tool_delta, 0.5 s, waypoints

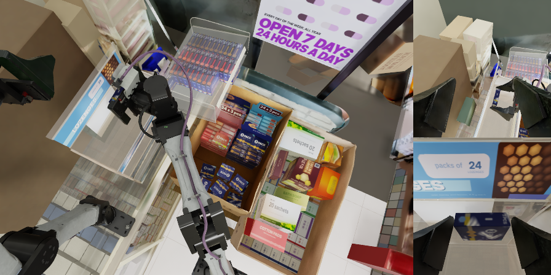R -261 636 333, -90 13 41, 42 1 91, 87. L -322 353 259, 10 8 99, 100 0 -10, 87. Camera 1228, 0 95 30, 100 0 0

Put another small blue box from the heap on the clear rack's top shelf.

R530495451500500499501 L500500500
